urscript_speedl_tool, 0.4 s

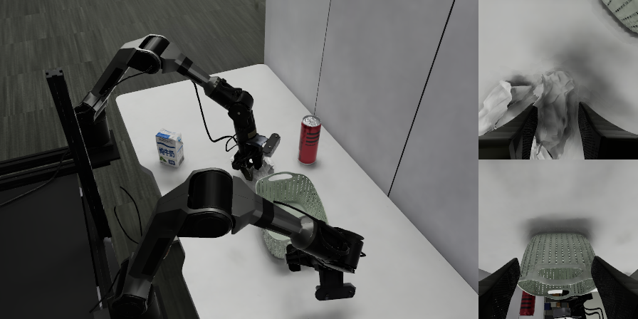R 155 812 593, -9 83 56, -99 1 -17, 79. L 37 889 940, 15 98 -9, -55 1 -84, 43. Camera 912, 0 67 75, 100 0 0

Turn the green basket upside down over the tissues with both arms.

speedl(in_tool([0.000, 0.000, 0.000, 0.00, 0.00, 0.00]), a=5) # right
rq_move(52) # right
speedl(in_tool([-0.046, -0.047, -0.147, -0.12, 0.12, 0.00]), a=5) # left
rq_move(121) # left
